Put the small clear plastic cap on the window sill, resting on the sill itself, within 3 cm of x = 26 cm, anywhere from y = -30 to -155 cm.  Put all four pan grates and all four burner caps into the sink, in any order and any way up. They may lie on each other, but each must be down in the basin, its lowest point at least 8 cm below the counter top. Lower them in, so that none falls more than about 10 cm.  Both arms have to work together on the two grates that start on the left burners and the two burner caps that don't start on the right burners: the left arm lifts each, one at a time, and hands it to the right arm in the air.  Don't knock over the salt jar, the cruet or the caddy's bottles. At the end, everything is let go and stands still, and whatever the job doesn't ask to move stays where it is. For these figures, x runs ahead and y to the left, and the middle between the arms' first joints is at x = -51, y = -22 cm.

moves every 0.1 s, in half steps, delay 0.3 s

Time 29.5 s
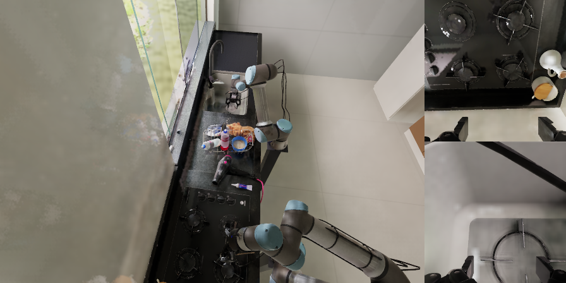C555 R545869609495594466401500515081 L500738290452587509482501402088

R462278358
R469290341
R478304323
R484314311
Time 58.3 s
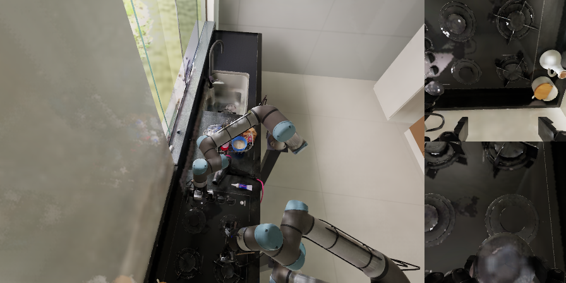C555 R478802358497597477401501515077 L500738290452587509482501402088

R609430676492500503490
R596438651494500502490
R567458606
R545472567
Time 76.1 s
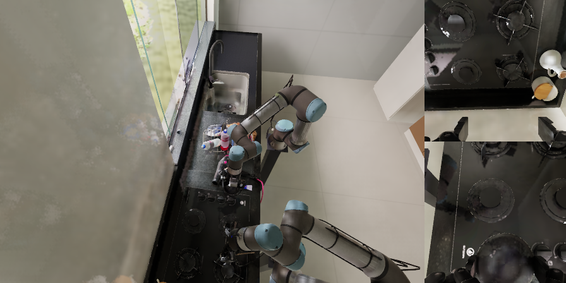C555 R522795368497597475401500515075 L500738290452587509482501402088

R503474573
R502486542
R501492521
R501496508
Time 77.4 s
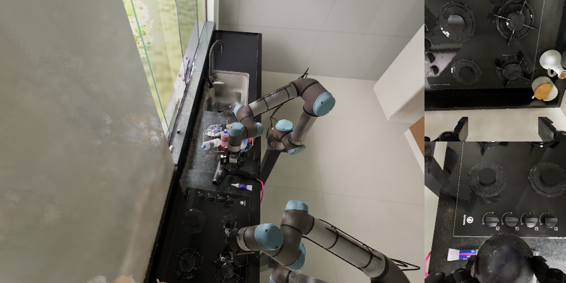C555 R523785396496596471401500515075 L500738290452587509482501402088

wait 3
R501492534 L480522498504488492500
R504482564 L458546496507476485500
R506468619 L423584491513456470500
R511458662 L392614489516440460500
R513452697 L370640487519426451500
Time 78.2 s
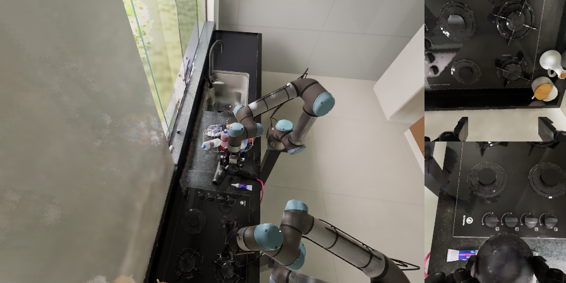C555 R522785396496596472401500515075 L500739290452588509484501401088

R516448719 L354656484521416446500
R518450731 L347666482524412443500
R518452737 L343672482524410443500
R520458741 L341674482525408440500
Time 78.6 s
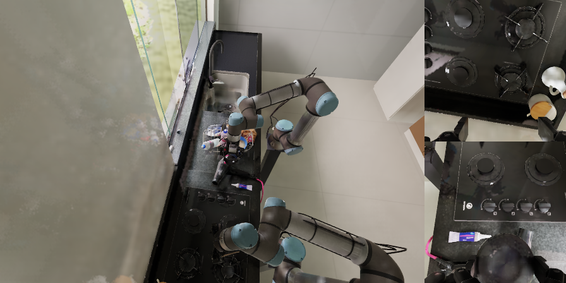C555 R523781410496596472401500515075 L491749289462592506502507400088

R520464743 L341676482524408441500
R523472744 L345682483524410441500
R523478744 L348686484524412443500
R524484746 L375692487519426453500
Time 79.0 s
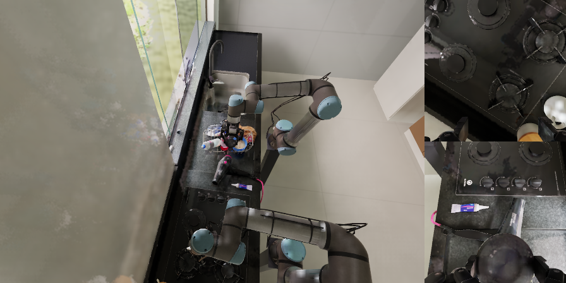C555 R524775438496596472401500515075 L472768287483598505540511409088

R522490747 L400700489516442462500
R522498747 L436680493510462475500
R524504746 L460658495505476485500
R524516746 L480610497504488492500
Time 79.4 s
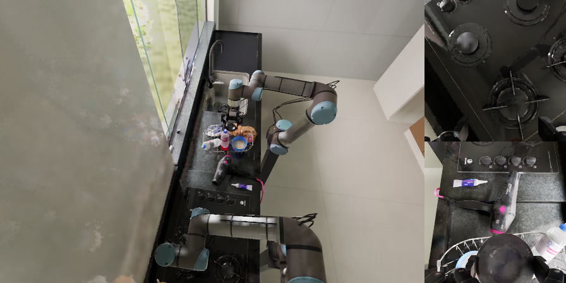C555 R526772468496596472401500515075 L454790286504599513572506431088

R524524746 L491570499501494496500
R526536746498500501490 L497540499
R525546744 L500520500
R524558742496500499490 L500510500
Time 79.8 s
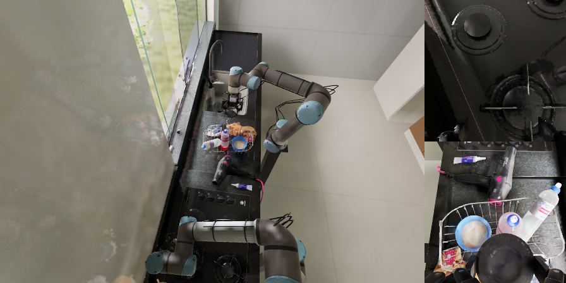C555 R528772501496596472401500515075 L446812285512598518582500443088

R524566740 L500506500
R525576737
R524582735496500501490
R525592733
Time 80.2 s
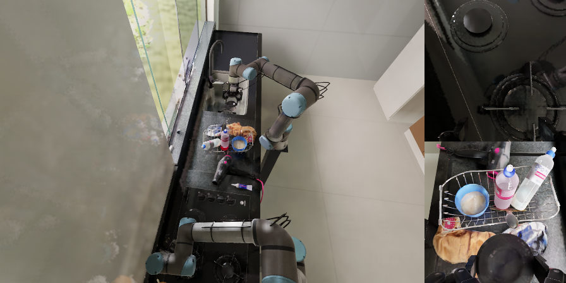C555 R531777531496596471401500515075 L446815285513597518583500444088

R527598730494500502490
R525604727
R525610725494500500490
R526614722
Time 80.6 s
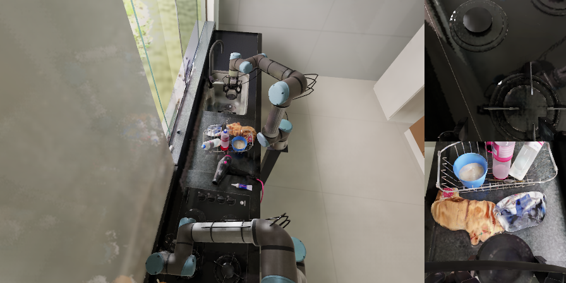C555 R533785555496595470401500515075 L446816285513597518583500444088

R525616720494500500490
R524622718
R526626716494500502490
R525638708
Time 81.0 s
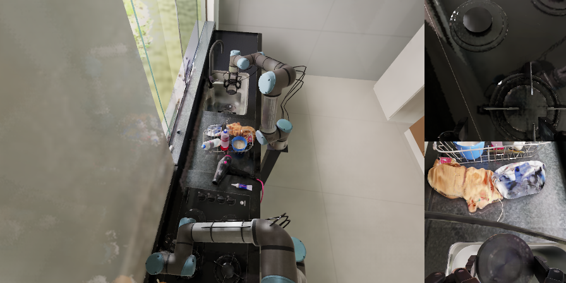C555 R536799586495594467401500515075 L446816285513597518583500444088

R525646701494500502490
R526664686
R525678673
R526696650
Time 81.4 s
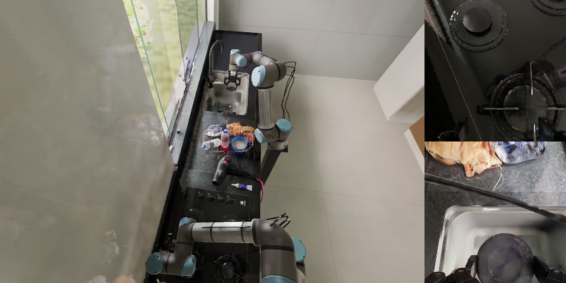C555 R538811609495594465401500515075 L446816285513597518583500444088

R525710629
R523724600
R522734579
R520740561
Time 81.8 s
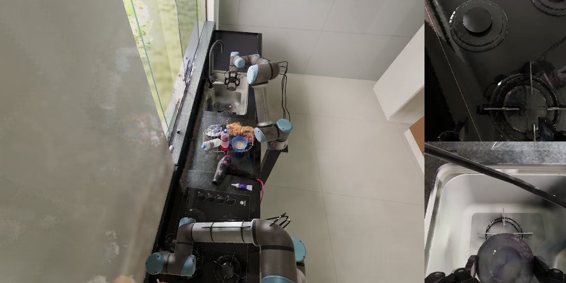C555 R541834633494593464401500515075 L446816285513597518583500444088

R519744548
R517730536
R516716528
R511680519
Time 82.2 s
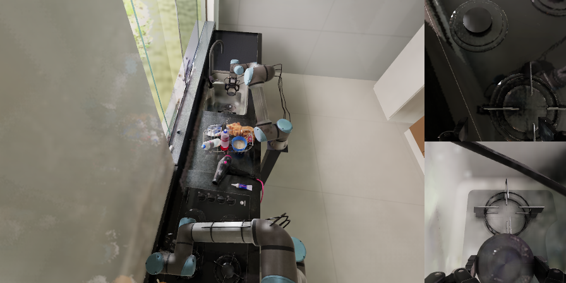C555 R543858643494593464401500515075 L446815285513597518583500444088

R508650512
R506602506497500499514
R503564503497500499513
R503536501497500499513
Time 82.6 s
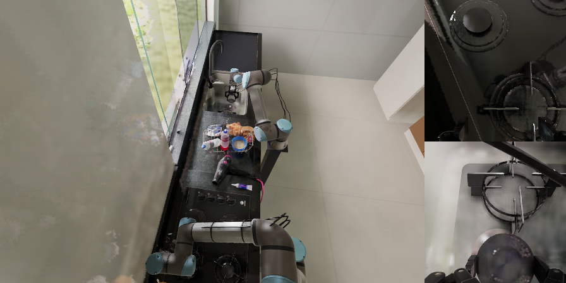C555 R545885648494593464401500515075 L446815285513597518583500444088

R502518499498500501513
R501510497500500500513
R501506497
R501504497
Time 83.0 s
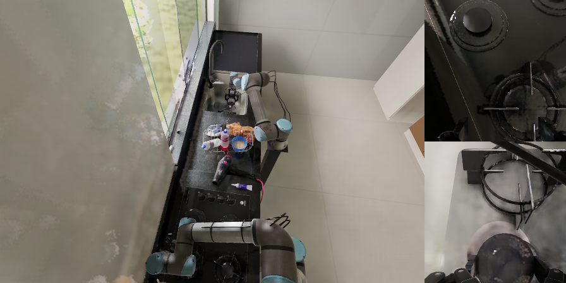C555 R546896649495593463401500515081 L446815285513597518583500444088

hold
hold
hold
hold
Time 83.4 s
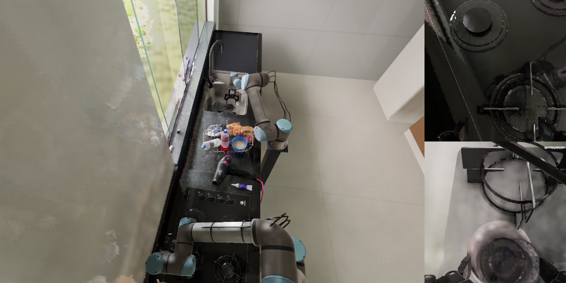C555 R546897649494593463401500515087 L446815285513597518583500444088

hold
hold
R499496503
R499496503
R499496503
R499496503
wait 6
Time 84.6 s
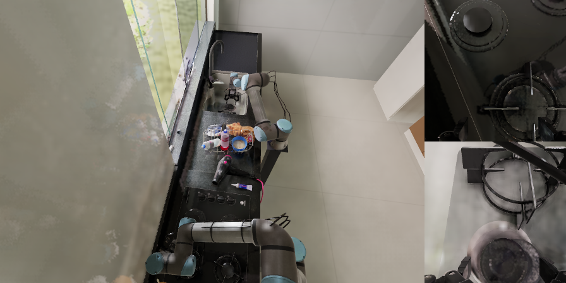C555 R546897648494593463401500515087 L446815285513597518583500444088

hold
R502472506 L503526503
R502440512 L506550506
R501386510 L510580511
R499342509 L514600516
R495310485 L514600516
R490292459 L514594516
R483284434 L511574513
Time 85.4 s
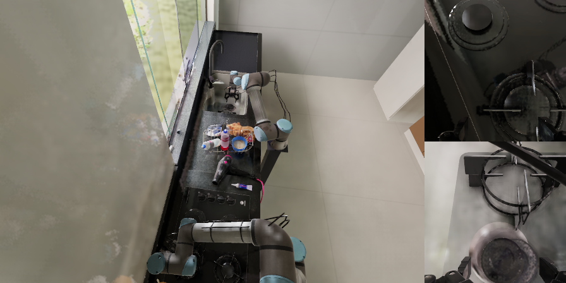C555 R546891649495593463401500515087 L446820285512598518583500444088

R476282415 L508556510
R475286394 L506536506
R476294379 L504522505
R478306359 L503512503500500500460
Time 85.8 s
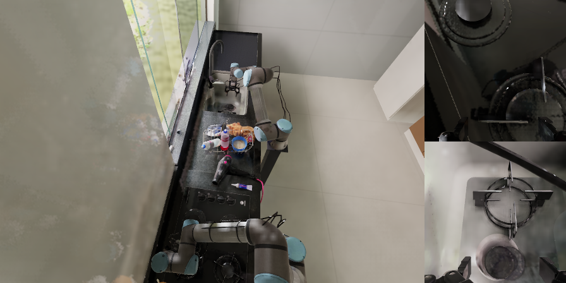C555 R545866646495593464401500515087 L447831287512598518583500444088

R479318344 L503506501500500500460
R479334327 L503504501500500500460
R481346314
R481360303 L503500501499500498460
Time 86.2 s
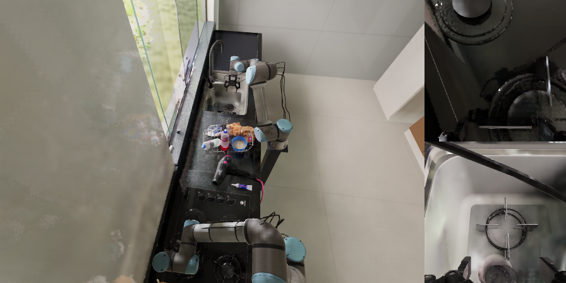C555 R542841633495593464401500515087 L447834288512598518583500444088

R482370294 L502500499499500498460
R485378289 L502474499499500498460
R486382286 L502450499499502498460
R485386285 L504400505500500500490
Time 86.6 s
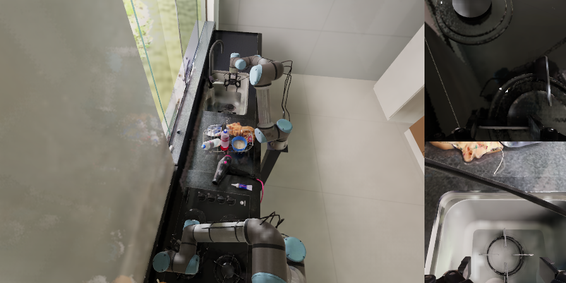C555 R539824615495593464401500515087 L448834288512598518583500444069

R485386285 L504356511
R484390283 L529356558501490502490
R486392280498500501500 L551366603501482502490
R485398278496500499500 L576400647500474500490
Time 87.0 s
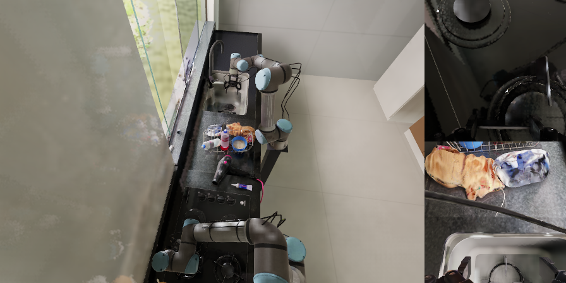C555 R537806587495593464401500515087 L448829288513597518583499444069

R486404276 L593432677500470500490
R485412272492500501500 L603454695500466500490
R484418270492500501500 L606466702500466500490
R485428267490500501500 L607472706500466500490
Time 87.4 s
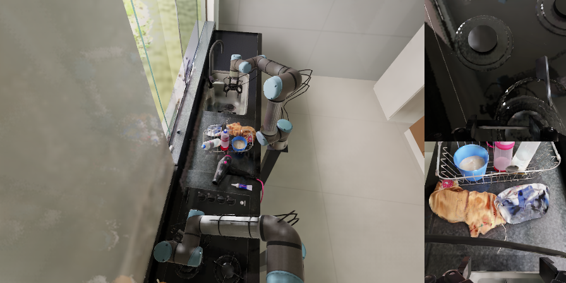C555 R535793561494593463401500515087 L453813299512598519586500449069

R485436266488500502500 L610476707502466499490
R483446262486500503500 L610476709502466499490
R485456259484500502500 L610478709502468499490
R486468274482500502494 L610478709500472500490
